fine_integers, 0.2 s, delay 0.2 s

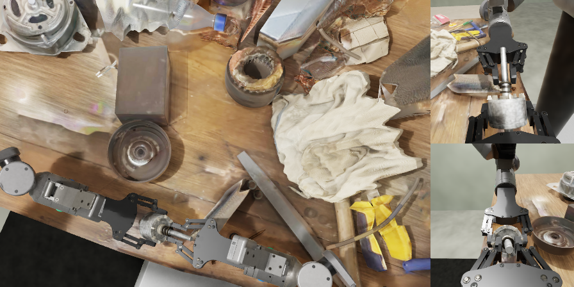R 183 125 132, -4 100 -8, 100 5 1, 18. L 181 166 103, 3 -96 -29, -100 -4 1, 53. Camera 180 46 1026, 20 8 -98, 36 -93 0
18315,12515,13191,-12336,-12986,-11409,1805,18072,16575,10332,14545,-13968,10727,5316

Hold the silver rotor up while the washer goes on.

18313,12670,13075,-12315,-12985,-11420,782,18080,16576,10336,14535,-13970,10718,3284
